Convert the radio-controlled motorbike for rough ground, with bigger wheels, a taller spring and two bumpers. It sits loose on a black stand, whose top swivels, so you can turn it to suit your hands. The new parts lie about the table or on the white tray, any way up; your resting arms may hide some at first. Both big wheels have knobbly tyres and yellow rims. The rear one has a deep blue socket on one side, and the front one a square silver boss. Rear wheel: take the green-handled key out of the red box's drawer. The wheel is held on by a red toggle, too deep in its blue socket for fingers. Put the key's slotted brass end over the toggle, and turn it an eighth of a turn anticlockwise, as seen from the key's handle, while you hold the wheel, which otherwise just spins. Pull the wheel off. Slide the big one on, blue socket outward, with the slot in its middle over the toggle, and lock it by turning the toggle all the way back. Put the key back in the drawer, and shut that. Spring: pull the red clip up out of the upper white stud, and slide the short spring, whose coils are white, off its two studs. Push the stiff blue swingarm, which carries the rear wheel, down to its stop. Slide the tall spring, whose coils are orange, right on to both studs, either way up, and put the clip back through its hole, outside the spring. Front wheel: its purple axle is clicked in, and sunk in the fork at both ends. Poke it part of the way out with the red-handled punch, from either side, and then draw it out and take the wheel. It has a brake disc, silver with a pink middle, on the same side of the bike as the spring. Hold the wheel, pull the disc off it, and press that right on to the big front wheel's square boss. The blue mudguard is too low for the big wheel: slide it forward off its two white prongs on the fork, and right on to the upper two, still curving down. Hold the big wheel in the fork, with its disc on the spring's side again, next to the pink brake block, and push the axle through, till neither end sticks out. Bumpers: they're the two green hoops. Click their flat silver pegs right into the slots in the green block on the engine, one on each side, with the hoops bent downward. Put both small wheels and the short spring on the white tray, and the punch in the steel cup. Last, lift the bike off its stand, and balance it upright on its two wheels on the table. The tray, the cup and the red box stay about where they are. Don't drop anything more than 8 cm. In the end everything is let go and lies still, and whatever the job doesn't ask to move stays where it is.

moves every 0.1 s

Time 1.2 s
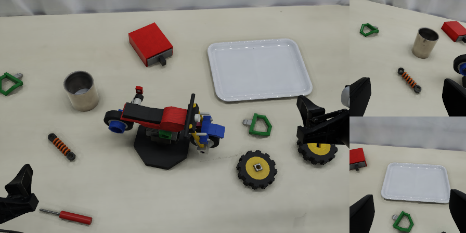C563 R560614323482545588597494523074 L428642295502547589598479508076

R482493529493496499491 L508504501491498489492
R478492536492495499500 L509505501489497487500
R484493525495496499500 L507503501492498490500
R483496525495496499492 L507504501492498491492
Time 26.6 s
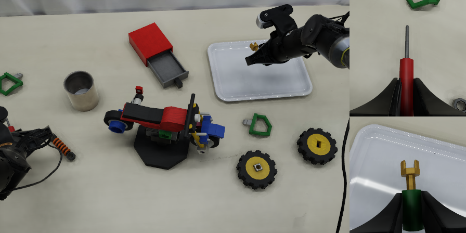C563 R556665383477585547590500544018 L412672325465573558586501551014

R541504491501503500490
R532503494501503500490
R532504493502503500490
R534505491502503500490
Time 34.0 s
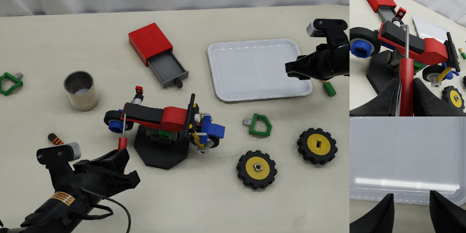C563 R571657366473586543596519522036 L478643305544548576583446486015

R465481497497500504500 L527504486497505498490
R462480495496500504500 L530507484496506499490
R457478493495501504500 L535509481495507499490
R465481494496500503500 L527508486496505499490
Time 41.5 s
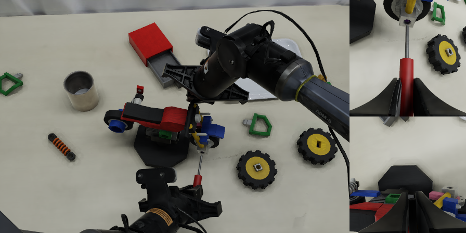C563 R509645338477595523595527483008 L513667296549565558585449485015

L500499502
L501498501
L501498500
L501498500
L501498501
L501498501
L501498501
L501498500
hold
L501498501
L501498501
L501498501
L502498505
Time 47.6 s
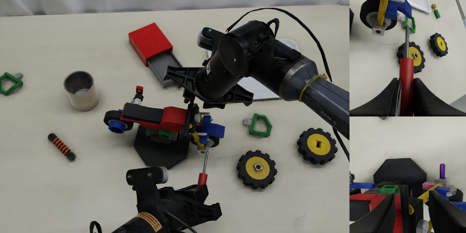C563 R511642335479596519596524484034 L513648292562553558573434483015

R509471503505493502500 L489454495497499484490
R515479507506488501510 L486458497495498484490
R519483510507484500510 L484460500493497483490
R518486510508485500505 L485468501494497486490
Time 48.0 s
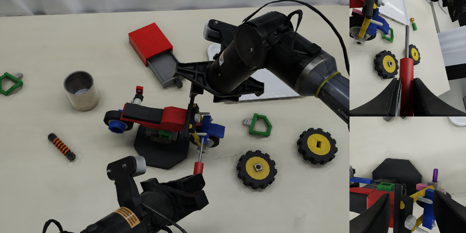C563 R515639336477595520597524496043 L510633292569542559559420488015

R520492509508483499507 L483470505492495486490
R522496509508480499507 L481469508490494485490
R525498511510477499510 L478470513488492483490
R526499513511476499507 L478473515486491482490
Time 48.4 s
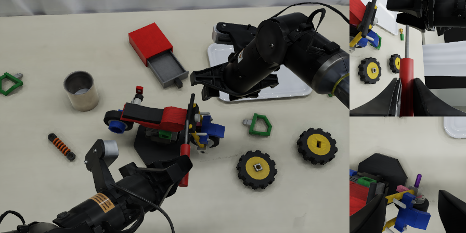C563 R522641337475595517596522518055 L504623296571535561544410500015

R526501513512476498510 L479477518485490483490
R526502513512477498507 L480480519485490484490
R526503513512477498510 L481482521485490485490
R527504512512477499507 L481483522485489485490
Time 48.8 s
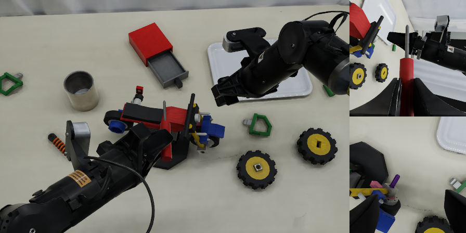C563 R531646339472595517588518544067 L496618304568533566526406521015

R528506511512476499508 L480485523485489486490
R528509510512476498505 L480487524484489486490
R529511510512476498500 L480490525484488486490
R530513509512477497500 L480491525484488485490
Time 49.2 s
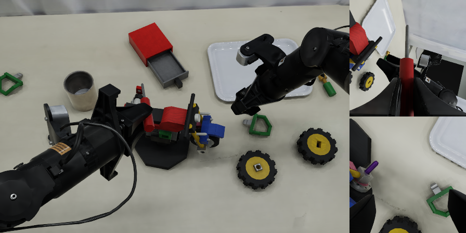C563 R540651340469594516573513567074 L488614313562535570508408539015

R531517507511477497500 L479493525484487486490
R532521506510477497500 L478496526484487486490
R532523504510477498500 L478499525484488487490
R532525502510477498500 L478501525483488487490
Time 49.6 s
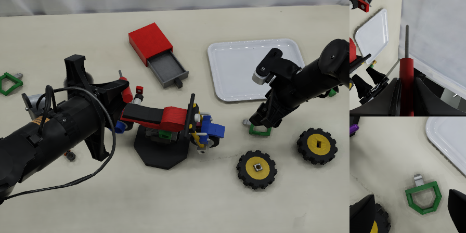C563 R550660339466593514554507584074 L479613323555536575485416552015

R523515504509484499500 L487501515488493491490
R519516504508486499500 L485502515488492492490
R518519503508487499500 L481503518488491491490
R511525505507490499500 L476503522485489488490
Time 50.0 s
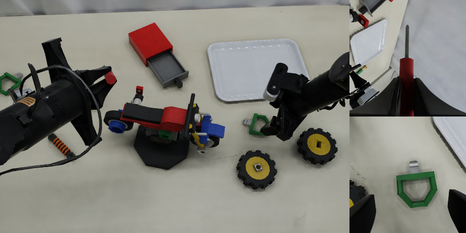C563 R555668338464592512539503592074 L471613329550541576469426560015

R503527508505494499500 L474504524485488487490
R500516510504498499500 L474504523485488486490
R501505509504499499500 L473505522485487485490
R501498507504499499500 L473506521484488485490
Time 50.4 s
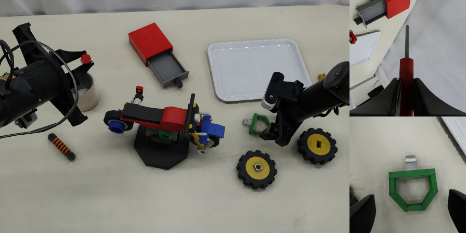C563 R556674339464592513537501593074 L460615338544546577449441563015

R501496506503499500500 L473507521484488485490
R501496506503499500500 L474510521484488484490
R501496506503499500500 L474512520484489485490
R501496506503500500500 L475517521484490485490
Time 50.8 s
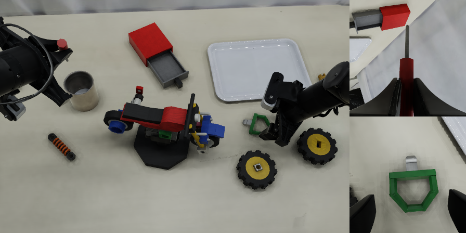C563 R556674339464592513536501593074 L449618345539552576431462562015

R502496506503500500500 L477519522483490485490
R502496506503500500500 L483525522483492486490
R502496506503499500500 L489528521483494487490
R502496506503499500500 L494526517486497490490
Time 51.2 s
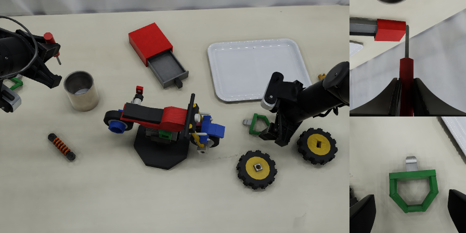C563 R556674339464592513536501593074 L441627353539560570420483558015

R501496506503499499500 L501524512489500493490
R501496506503500500500 L507520508492502495490
R502496506503500500500 L509518506493502496490
R502496506503500500500 L509515505495502496490
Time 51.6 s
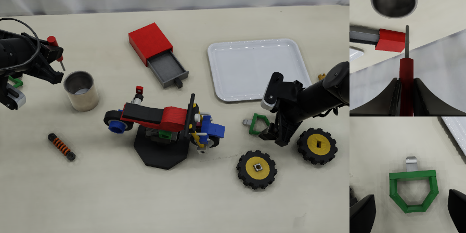C563 R556674339464592513536501593074 L441634357541564565419492559015

R502496506503500499500 L509512504496502497490
R502496506503500499500 L510509503496502497490
R502496505503500500500 L511506502497502497490
R502496505 L511506501497503497490
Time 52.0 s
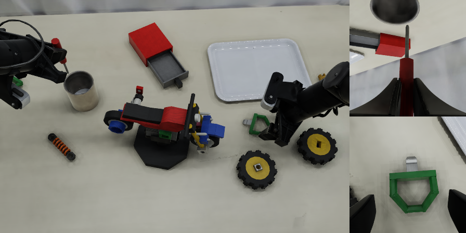C563 R556674339464592513536501593074 L441638359542566563419495559015

R502496505 L510507501497503497490
R502496506503500499500 L510507501497503497490
R502496506503499499500 L509504500498502498490
R502496506503500499500 L509501499499502498490
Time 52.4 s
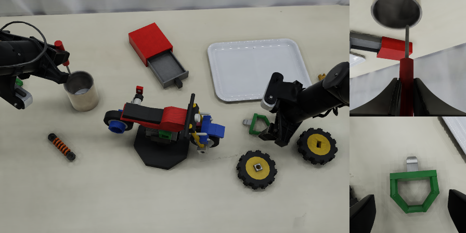C563 R556674339463592513536501593074 L442640359543567561420497560015

R502496506503500499500 L508498499
R502496506503500499500 L507498499
R502496505503499500500 L507498499
R502496505 L507499498
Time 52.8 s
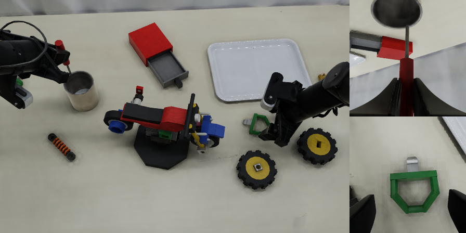C563 R555674339463592513536501593074 L442640360543567561420497560015

R502496505 L507499498
R502496506 L507499498
R502496506503500499500 L507499498
R502496505 L507499498
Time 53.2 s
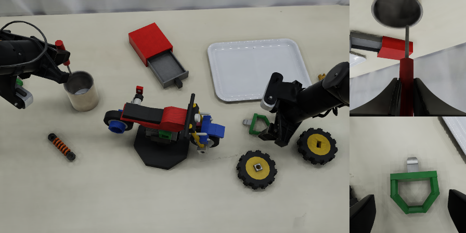C563 R555674339463592513535501593074 L442640360543567560420498560015

R502496505 L507499498
R502496505 L505499499
R502496505 L503499500
R502496505
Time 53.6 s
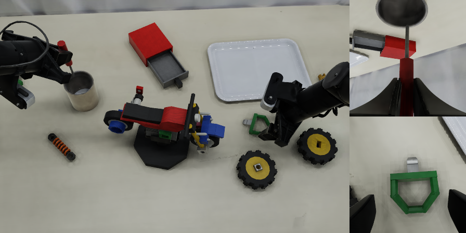C563 R555674339463592513535501593074 L443640359545567560421498561015

R502496504
R499503506 L502513499
R495511508 L502527498
R495510507 L501525498
R494511506502499500500 L499527498
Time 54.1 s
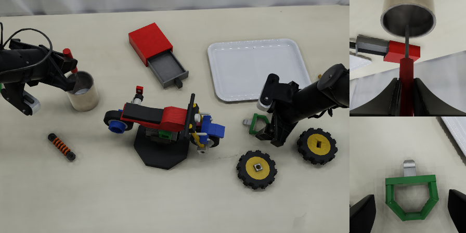C563 R554677341464592514536500593074 L445646358547566559421501562015

R494511505 L498525499
R494512504501498500500 L498526499
R496508503 L497519499
R498504503 L498516499
